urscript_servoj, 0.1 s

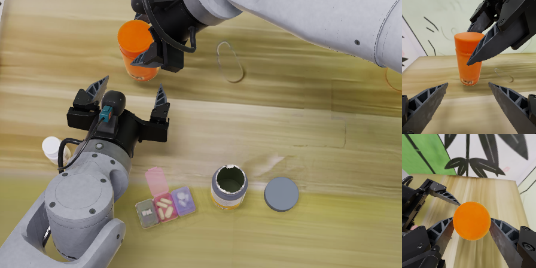R joints -10 -78 -20 -58 58 12 44, 460 122 121, -6 64 -77, 100 10 0, 52. L joints 110 -69 -67 -112 -21 21 23, 413 127 71, 87 -10 -48, -11 -99 0, 80. Camera 100 8 850, 30 2 -95, 5 -100 0
servoj([-0.1789, -1.3685, -0.3557, -1.0170, 1.0103, 0.2058, 0.7646]) # right
rq_move(93) # right
servoj([1.9254, -1.1979, -1.1772, -1.9580, -0.3723, 0.3713, 0.3995]) # left
rq_move(8) # left

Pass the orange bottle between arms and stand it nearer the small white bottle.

rq_move(222) # right
servoj([1.8058, -1.2394, -1.1664, -1.8673, -0.3812, 0.4059, 0.3816]) # left
